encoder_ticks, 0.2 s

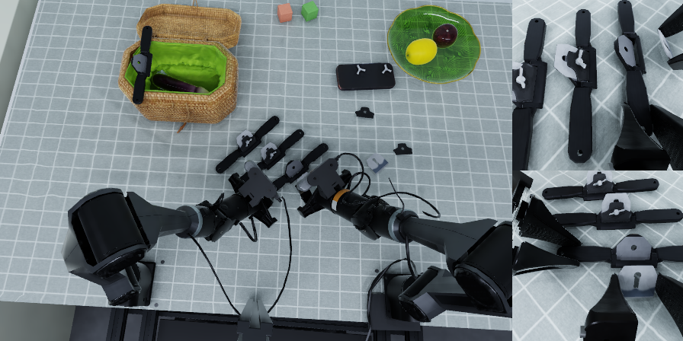R joints 40 93 -22 -5 -17 3, 236 -80 34, 50 46 -74, 68 -74 0, 44. L joints -57 101 -28 -20 -25 11, 215 11 16, 47 -52 -71, -74 -68 0, 24. Camera -4 32 878, 30 1 -95, 5 -100 0
2508,3106,1796,1988,1851,2082,44,1395,3198,1734,1821,1762,2168,24

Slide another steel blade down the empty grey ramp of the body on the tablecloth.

2508,3114,1804,1977,1836,2085,39,1387,3201,1738,1802,1764,2181,0
